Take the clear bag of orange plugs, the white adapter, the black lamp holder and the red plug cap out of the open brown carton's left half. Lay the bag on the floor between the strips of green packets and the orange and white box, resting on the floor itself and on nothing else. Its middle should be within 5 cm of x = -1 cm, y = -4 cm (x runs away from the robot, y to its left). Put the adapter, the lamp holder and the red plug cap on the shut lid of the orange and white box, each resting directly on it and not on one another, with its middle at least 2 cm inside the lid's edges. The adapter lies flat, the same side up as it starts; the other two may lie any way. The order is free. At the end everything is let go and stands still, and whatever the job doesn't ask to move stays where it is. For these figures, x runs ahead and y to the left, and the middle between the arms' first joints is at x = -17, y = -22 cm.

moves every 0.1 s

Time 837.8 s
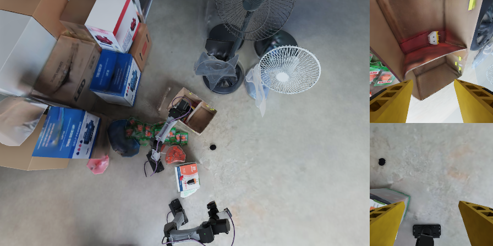C577 R555789167542588523545501411093 L505811342537590524564456563070

L499553563496483506500
L502560552495489507500
L505565541495494508500
L507567536496497507500
L503558528497498507500
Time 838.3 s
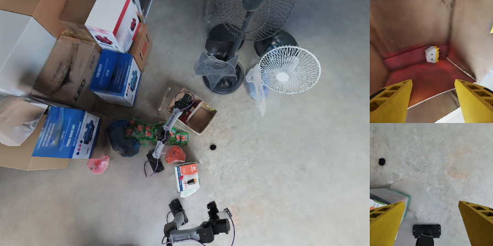C577 R555789167542588523545501411093 L509831358531593519560465572072

L501548524499498506500
L498529519501498504500
L496517516503498504500
L495512513503498504500
L494512512502498504500
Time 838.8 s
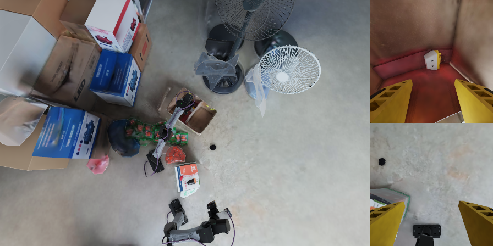C577 R555789167542588523545501411093 L510837361530594518560466572072

L494514511502498504500
L493515510501498504500
L493516508500498504500
L494513506500499503500
L497506504
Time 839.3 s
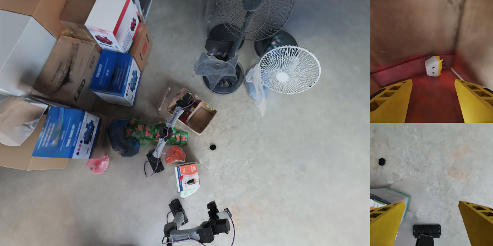C577 R555789167542588523545501411093 L509842363527594519560468573072

L499499502
L501498500
L501498499
L501498498
L500499498
L500499498
L500499498
L500499498
L500499498
L500499498
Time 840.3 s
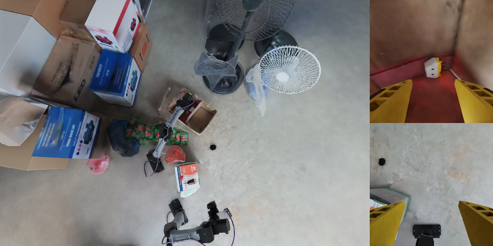C577 R555789167542588523545501411093 L508842364526594520560467573072

L500498498
L501497499
L501496500
L501495500
L501495500
L501496500
L506504502
L511512505501499499500
L516522507501498498500
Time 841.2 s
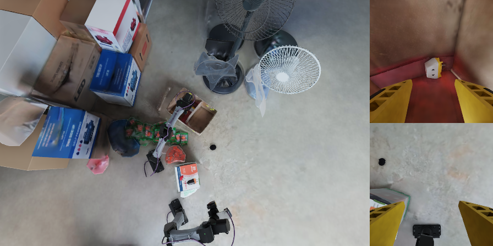C577 R555789167542588523545501411093 L509842364527594521560467573072

L518532510501497498500
L516537507499497500500
L512543503496497502500
L507543500494497503500
L504537500494496503500
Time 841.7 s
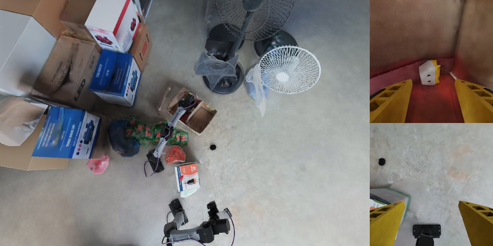C577 R555789167542588523545501411093 L513849366528594521560466572072

L503531500495496503500
L503527501496497503500
L502523500497497503500
L502521498497497503500
L501520497496497503500
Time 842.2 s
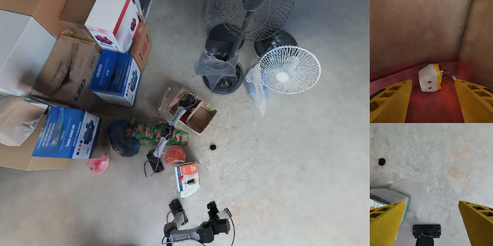C577 R555789167542588523545501411093 L513852367527594521560467573072

L501519497496497502500
L500519497496497502500
L500519497496497503500
L500518497497498502500
L500512498498499502500
L499504498
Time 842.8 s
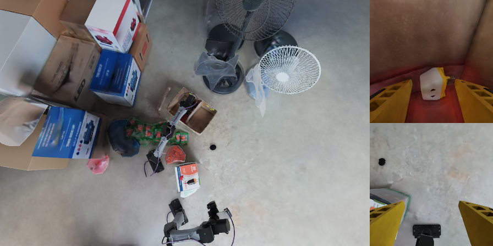C577 R555789167542588523545501411093 L514856366525595519559470575072

hold
hold
hold
hold
hold
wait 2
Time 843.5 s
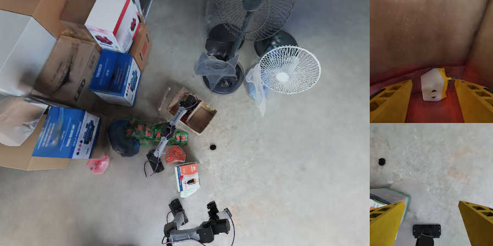C577 R555789167542588523545501411093 L513857366524595518558470576072

hold
hold
L501498501
hold
L500498501500500500460
L500498501500500500460
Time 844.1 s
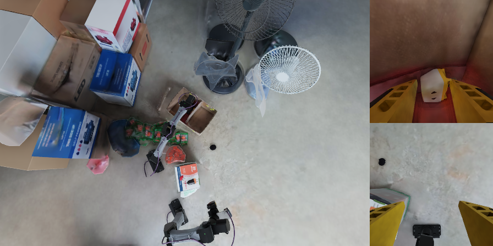C577 R555789167542588523545501411093 L513857366524595518558471576051

L501498501500500500460
L501498501500500500460
L501498501501500499460
L500500500500500500460
hold
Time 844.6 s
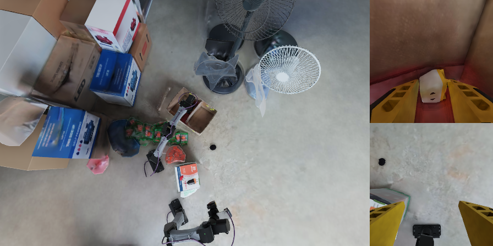C577 R555789167542588523545501411093 L513856366525595519558470575048

L499501499
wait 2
L499489501502500498490
L499478501505500497490
L491461495505500497490
L484439491505500497490
L481416486507500495490
L478401482509500494490
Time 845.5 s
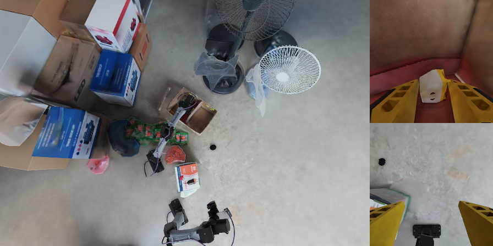C577 R555789167542588523545501411093 L511846363525595520558468575048

L476397476509500494490
L476401471508500495490
L480418458506502496490
L484432447504504497490
L489448431503508498490
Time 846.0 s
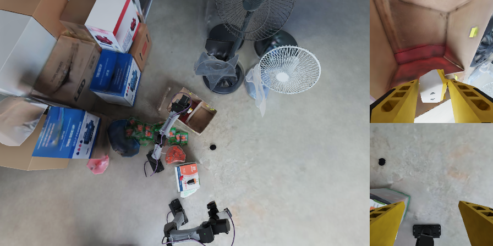C577 R555789167542588523545501411093 L503815350530592527556460573048

L496460421502511498490
L502470415502515498490
L504473416502516498490
L503476419503518497490
L502477419502519497490
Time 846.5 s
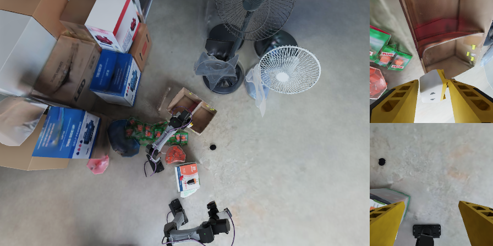C577 R555789167542588523545501411093 L504807317533592520569462561048

L500478417502521498490
L500479416501523498490
L499481415501525498490
L497483415500526499490
L496484415499528499490
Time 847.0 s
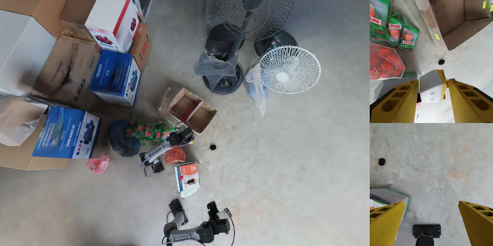C577 R555789167542588523545501411093 L507800283539592510585461536048

L495485415499530499490
L493487415499532500490
L493487415499533500490
L493486417499533500490
L494482419499533498490
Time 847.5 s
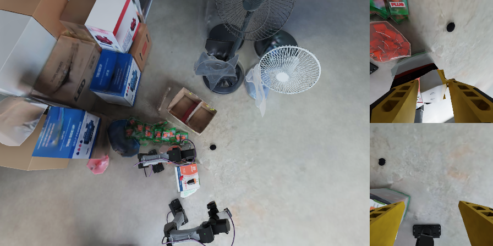C577 R555789167542588523545501411093 L507797248536593492593464496048

L495485430499529497490
L497494441498524498490
L498513463499515503490
L499524479500507506490
L499527491500503506490
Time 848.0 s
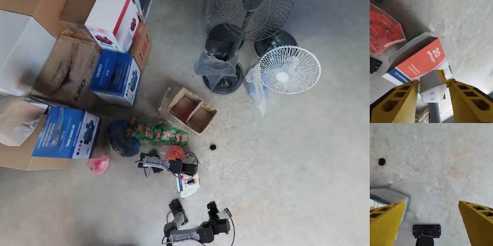C577 R555789167542588523545501411093 L505799230528595484591469472048

L501526496500501504490
L504519497
L505515497499500497490
L505512497499500496490
L505510497498500495490
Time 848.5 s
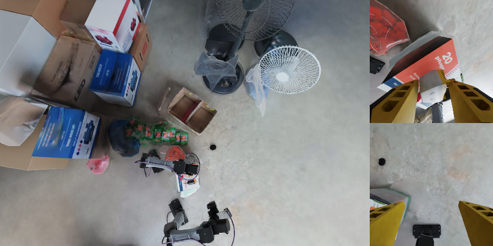C577 R555789167542588523545501411093 L505809230521597485592476471048

L504503497498500494490
L504498498498500493490
L503493498498500493490
L502493498498500494490
L501493498498500494490
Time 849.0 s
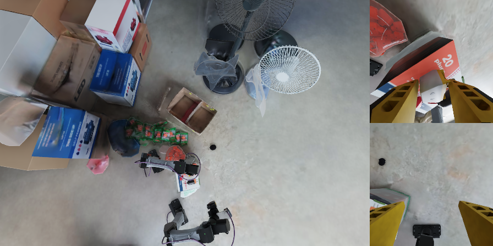C577 R555789167542588523545501411093 L506811230522596485592475471048

L500493498498500495490
L500494499499500495490
L500496499499500497490
hold
hold
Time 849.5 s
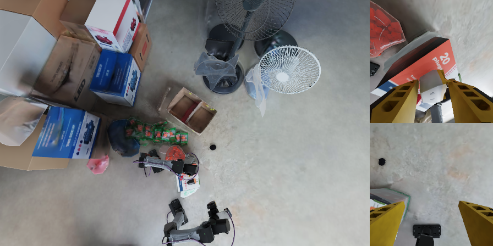C577 R555789167542588523545501411093 L506809229526595484591470471048

hold
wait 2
L500502499
L500504499
L500504499
L500504499
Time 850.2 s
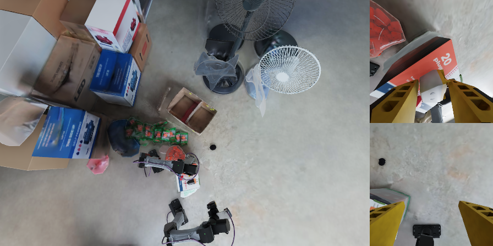C577 R555789167542588523545501411093 L506810229526595484591470471048

L500501499499500500520
L500500499499500500520
L500498500500500499518
hold
L498486500499500498500
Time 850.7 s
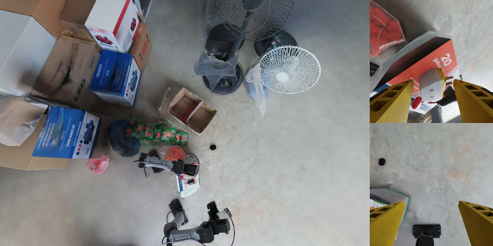C577 R555789167542588523545501411093 L506810229526595484591470471067

L495473501499500496500
L487453503498500492500
L477437506497500489500
L457442510496500487520
L442453514496500485520
